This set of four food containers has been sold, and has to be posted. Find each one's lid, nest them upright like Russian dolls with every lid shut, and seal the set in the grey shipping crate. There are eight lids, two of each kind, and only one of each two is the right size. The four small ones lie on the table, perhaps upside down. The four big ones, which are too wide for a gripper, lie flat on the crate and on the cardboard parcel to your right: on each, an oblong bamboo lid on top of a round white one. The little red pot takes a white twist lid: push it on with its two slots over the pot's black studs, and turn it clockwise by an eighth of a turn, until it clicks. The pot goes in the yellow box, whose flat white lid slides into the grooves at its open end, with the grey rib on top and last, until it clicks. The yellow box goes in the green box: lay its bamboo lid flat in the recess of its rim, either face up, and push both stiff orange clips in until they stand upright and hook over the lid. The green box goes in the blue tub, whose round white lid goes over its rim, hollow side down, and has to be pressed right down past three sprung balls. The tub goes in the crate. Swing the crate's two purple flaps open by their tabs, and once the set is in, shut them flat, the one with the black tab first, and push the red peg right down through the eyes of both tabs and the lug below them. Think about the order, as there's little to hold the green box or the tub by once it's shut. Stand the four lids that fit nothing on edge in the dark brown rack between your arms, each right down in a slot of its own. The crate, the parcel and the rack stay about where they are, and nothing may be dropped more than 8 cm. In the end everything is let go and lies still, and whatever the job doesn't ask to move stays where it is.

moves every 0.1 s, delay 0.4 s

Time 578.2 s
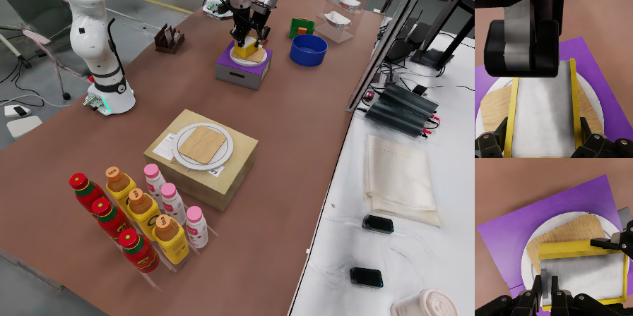C554 R514668541507600507565490575016e410553489 L524675553465584460424499565075e502554668

R494494499 L500491499
R494495499 L500490499
R495495499 L500491501
R495495497 L499493503
R496495496 L499494504
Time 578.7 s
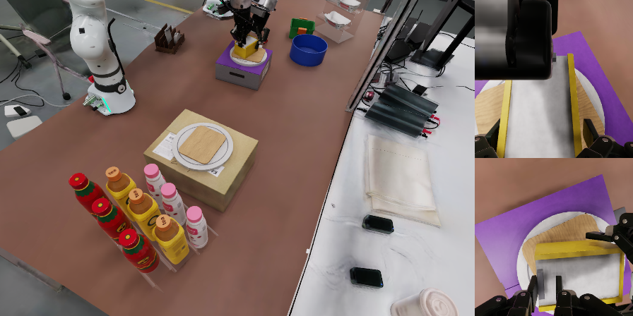C554 R515668543508599508565489575025e410553489 L524678553465585461425500566085e503555667

R496497496 L499495504
R496499496 L498497505
R497500496 L498499506
R498501497 L498500505
R499501498 L499500504
